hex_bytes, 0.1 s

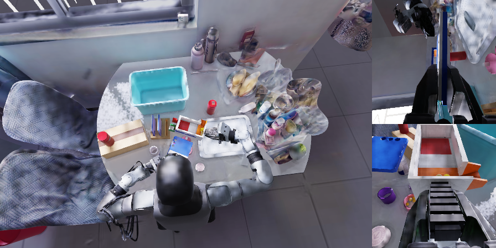R 99 896 317, -91 34 25, 27 1 96, 22. L -60 893 208, 86 10 50, -13 99 3, 8. Camera 1068, -1 93 37, 100 1 0

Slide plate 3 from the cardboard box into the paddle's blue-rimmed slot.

800800800800800800FFF7F27FB8128017E47FDFFF
